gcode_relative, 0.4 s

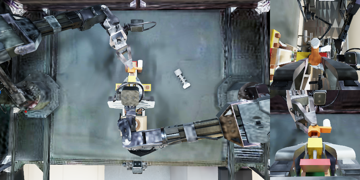R 51 23 172, 88 0 -48, 0 -100 0, 26. L 107 28 173, -87 -49 -5, -3 -4 100, 25. Camera -1 1 700, 4 2 -100, 1 -100 -2

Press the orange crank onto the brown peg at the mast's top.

T1 G91 G1 X0.0 Y0.0 Z0.0 A0.0 B0.0 C0.0 S0.0
T2 G91 G1 X3.5 Y-1.8 Z-1.6 A0.1 B0.1 C0.1 S0.0
